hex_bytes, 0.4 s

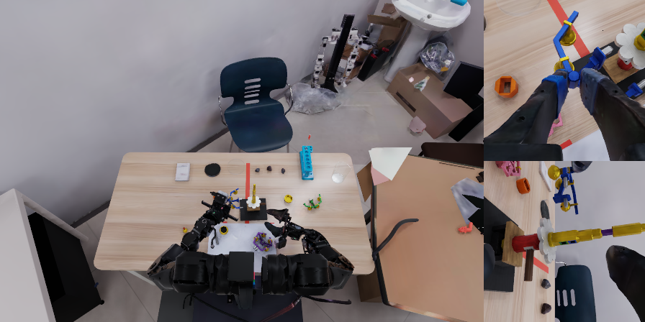R 84 1122 420, -86 10 50, 4 -97 26, 80. L -74 1104 488, 40 52 75, 89 -1 -46, 9. Camera 1249, -1 85 53, 100 2 0

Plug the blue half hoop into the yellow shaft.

7FD80A8087EC7EE7F01D08438A982B798806840FFF
